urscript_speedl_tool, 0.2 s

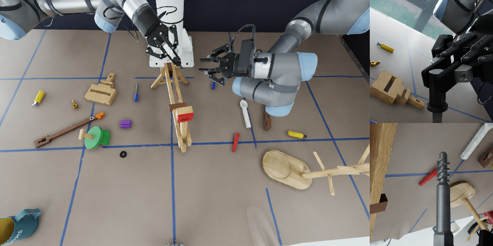R -13 399 425, 65 48 -60, 76 -45 47, 18. L 86 420 424, -89 34 31, 11 -50 86, 31. Camera 703, 4 91 41, 100 -5 0

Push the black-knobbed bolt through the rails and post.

speedl(in_tool([0.000, 0.000, 0.000, 0.00, 0.00, 0.00]), a=5) # right
rq_move(254) # right
speedl(in_tool([0.012, -0.037, 0.010, 0.10, 0.00, -0.03]), a=5) # left
rq_move(166) # left
